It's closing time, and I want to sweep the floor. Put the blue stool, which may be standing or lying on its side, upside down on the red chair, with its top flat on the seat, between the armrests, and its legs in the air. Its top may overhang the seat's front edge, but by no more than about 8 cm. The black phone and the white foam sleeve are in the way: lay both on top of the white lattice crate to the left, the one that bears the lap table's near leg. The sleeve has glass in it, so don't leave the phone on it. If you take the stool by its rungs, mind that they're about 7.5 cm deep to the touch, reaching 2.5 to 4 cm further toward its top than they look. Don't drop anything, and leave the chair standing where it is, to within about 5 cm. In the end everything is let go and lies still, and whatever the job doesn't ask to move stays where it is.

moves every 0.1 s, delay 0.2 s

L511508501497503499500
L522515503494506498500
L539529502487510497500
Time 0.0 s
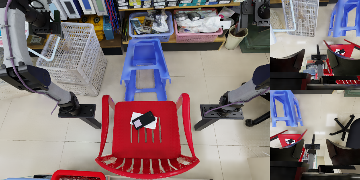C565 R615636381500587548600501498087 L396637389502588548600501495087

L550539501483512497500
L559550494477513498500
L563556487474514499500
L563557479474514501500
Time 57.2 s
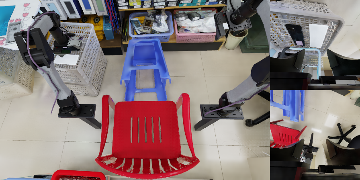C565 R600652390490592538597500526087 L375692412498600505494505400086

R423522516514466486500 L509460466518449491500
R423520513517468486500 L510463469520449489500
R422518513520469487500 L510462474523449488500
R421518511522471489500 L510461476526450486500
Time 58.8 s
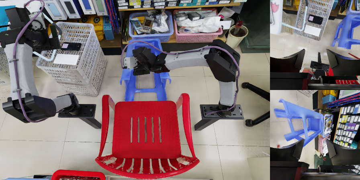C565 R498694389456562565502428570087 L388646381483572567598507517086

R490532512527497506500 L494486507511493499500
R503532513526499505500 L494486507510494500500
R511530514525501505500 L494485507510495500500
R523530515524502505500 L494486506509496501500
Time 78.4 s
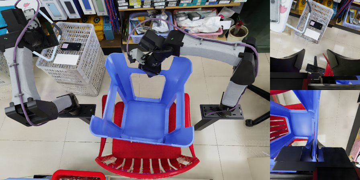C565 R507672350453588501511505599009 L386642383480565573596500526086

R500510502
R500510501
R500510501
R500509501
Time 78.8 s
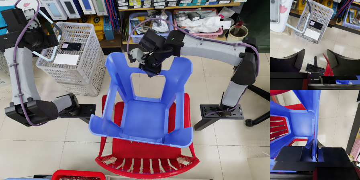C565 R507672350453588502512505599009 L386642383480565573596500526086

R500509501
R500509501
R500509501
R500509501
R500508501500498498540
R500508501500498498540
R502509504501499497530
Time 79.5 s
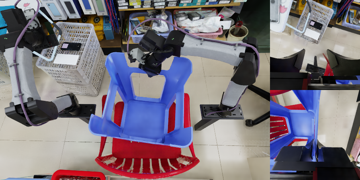C565 R507672350452588501512505599014 L386642383480565573596500526086

R505509507504500495500
R506509508504501494500
R507509508504501495500
R507508508504501495500
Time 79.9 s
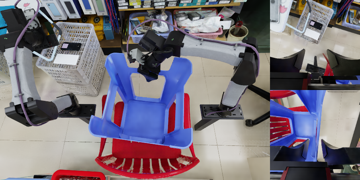C565 R505672348449586497510509599048 L386642383480565573596500526086

R506505507504501496500
R505503505503500497500
R504502503502500497500
R503501501
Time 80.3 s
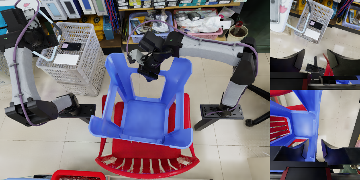C565 R506674349451587499510507599048 L386642383480565573596500526086

R500488501
R497476501
R492459503501500503500
R491450504501500505500
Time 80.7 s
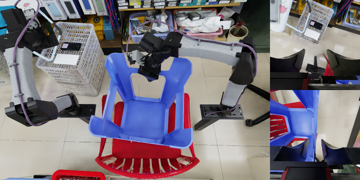C565 R507675350455589500511505599048 L386642383480565573596500526086

R492443504502500507539
R494440505502501508539
R497438505504501511524
R500436506505501513500
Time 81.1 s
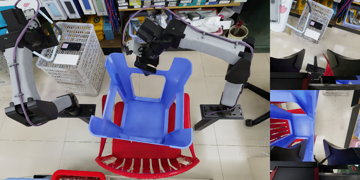C565 R503661353450587503511503599064 L386642383480565573596500526086

R505435507507501516500
R508432509508502519500
R512433508510502521500
R516425506512502525500
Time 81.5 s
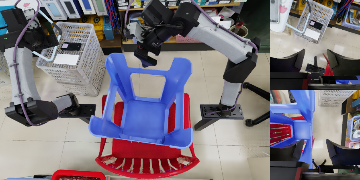C565 R502643356440579509512498599087 L386642383480565573596500526086

R516424503513501526500
R514432503513501526500
R505453502509500519500
R498470501506499513500
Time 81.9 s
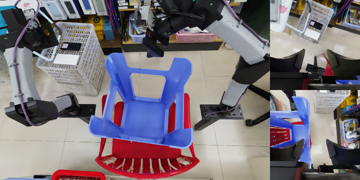C565 R508627359428567518517491598087 L386642383480565573596500526086

R493478501504499510500
R493481500503499509500
R494482500503499509500
R494482500503499508500
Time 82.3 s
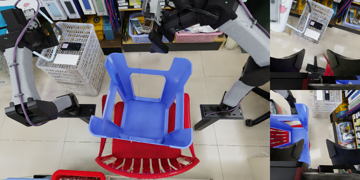C565 R510622359424562522518488598087 L386642383480565573596500526086

R496483499503499507500
R498484498502499506500
R500486497502499505500
R501489497501499504500
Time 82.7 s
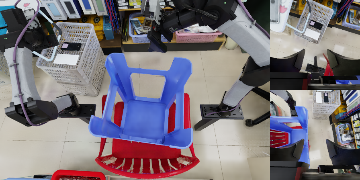C565 R508620360423559523519487597087 L386642383480565573596500526086

R501492497
R500498497
R499502498
R499502498
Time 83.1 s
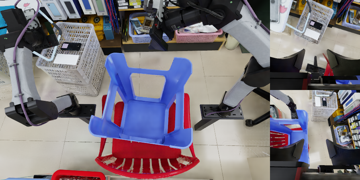C565 R508617360420555524519485597087 L386642383480565573596500526086

R499502499
R499502499
R499502499
R499502500
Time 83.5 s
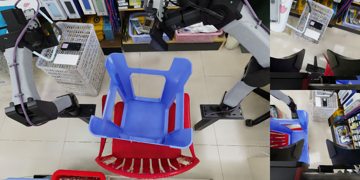C565 R508617360420555523519486597087 L386642383480565573596500526086

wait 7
R500502500
R500502500
R500503500
R500503500
R500502500
R500502500
R500502500
hold
hold
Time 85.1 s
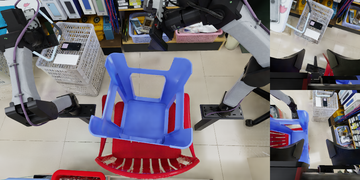C565 R508617360420555523518486597087 L386642383480565573596500526086

hold
hold
hold
hold
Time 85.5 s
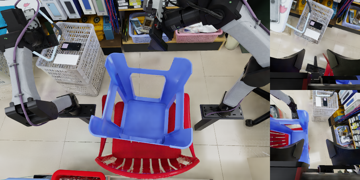C565 R508617360420555523518486597087 L386642383480565573596500526086

done
